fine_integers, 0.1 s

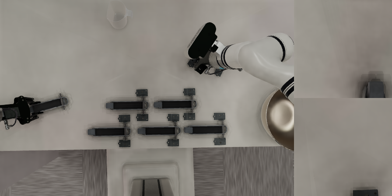R 438 -163 24, 15 15 -98, 83 -56 4, 13. L 286 396 21, 9 -33 -94, 97 25 1, 30. Camera 295 20 720, 3 0 -100, -2 -100 0
43850,-16261,2361,-26958,-14462,-3162,1322,28561,39589,2120,17505,22464,-3016,3014

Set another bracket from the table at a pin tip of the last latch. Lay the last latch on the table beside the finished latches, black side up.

43839,-16230,2335,-26951,-14465,-3158,667,28548,39573,2863,17496,22473,-3027,0
